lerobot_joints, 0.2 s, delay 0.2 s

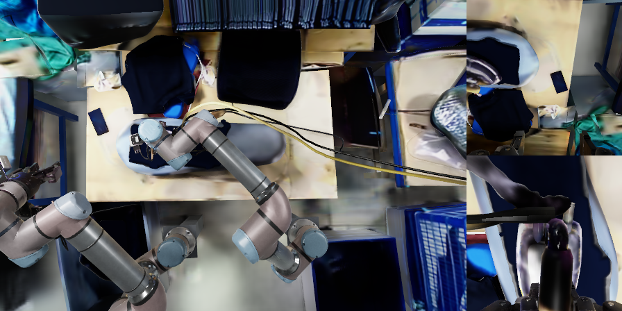R joints 132 -53 53 -96 -86 -27, 479 324 263, 4 14 -99, -93 36 1, 31. L joints 121 -99 71 -86 -103 29, 374 607 577, 47 0 -88, 2 100 1, 62. Camera 297 28 1543, 7 -1 -100, -6 -100 0
{"right_j1.pos": 131.6, "right_j2.pos": -53.4, "right_j3.pos": 52.5, "right_j4.pos": -95.6, "right_j5.pos": -85.6, "right_j6.pos": -26.6, "right_grip.pos": 36, "left_j1.pos": 120.6, "left_j2.pos": -98.9, "left_j3.pos": 70.7, "left_j4.pos": -85.8, "left_j5.pos": -103.1, "left_j6.pos": 29.4, "left_grip.pos": 70}

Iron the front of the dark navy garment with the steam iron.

{"right_j1.pos": 118.9, "right_j2.pos": -68.8, "right_j3.pos": 76.6, "right_j4.pos": -105.0, "right_j5.pos": -82.7, "right_j6.pos": -39.2, "right_grip.pos": 0, "left_j1.pos": 120.6, "left_j2.pos": -98.9, "left_j3.pos": 70.7, "left_j4.pos": -85.8, "left_j5.pos": -103.1, "left_j6.pos": 29.4, "left_grip.pos": 70}
